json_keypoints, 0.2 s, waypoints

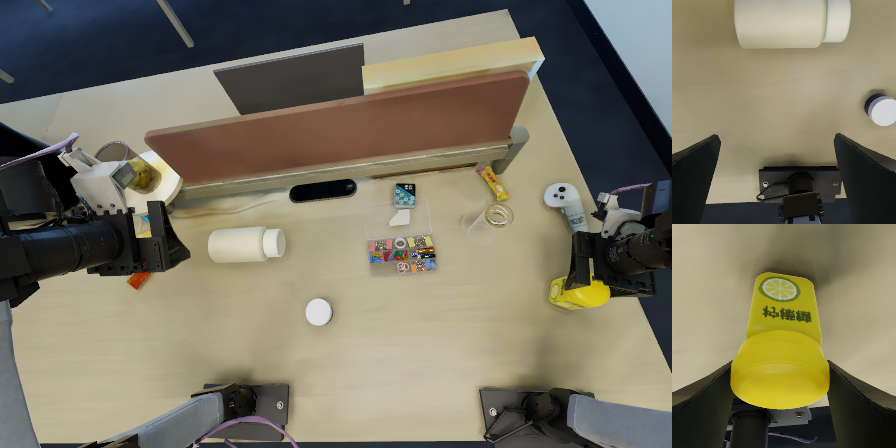R 232 -426 88, 1 -1 -100, -24 -97 0, 63. L 277 352 318, 47 0 -88, 0 -100 0, 87. Camera 149 -11 715, 37 14 -92, -1 -99 -15
{"right": {"points": [231.5, -425.6, 208.1, 242.5, -385.9, 87.9, 222.0, -466.8, 88.2]}, "left": {"points": [220.4, 352.0, 423.6, 277.0, 298.7, 317.8, 277.5, 405.7, 318.1]}}

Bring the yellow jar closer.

{"right": {"points": [230.6, -420.0, 236.2, 241.7, -388.8, 115.9, 225.5, -455.1, 116.5]}, "left": {"points": [220.4, 352.0, 423.7, 277.0, 298.7, 317.8, 277.5, 405.7, 318.2]}}
